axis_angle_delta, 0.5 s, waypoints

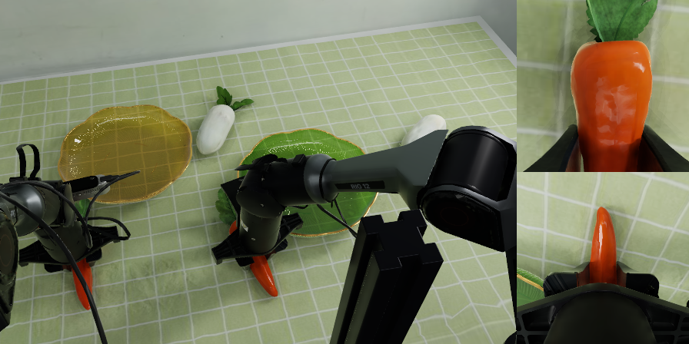R 270 3 17, 15 3 -99, -26 97 -1, 32. L 320 279 19, 23 3 -97, 11 -99 -1, 28. Camera -178 91 757, 64 -14 -76, -21 -98 0

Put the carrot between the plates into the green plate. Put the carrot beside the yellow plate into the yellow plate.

right position: -0.1 0.1 1.2; rotation: -0.02 0.00 1.00 0.5; gripper: 2.5
left position: -0.1 -0.1 1.2; rotation: 0.01 0.02 1.00 0.5; gripper: 2.1
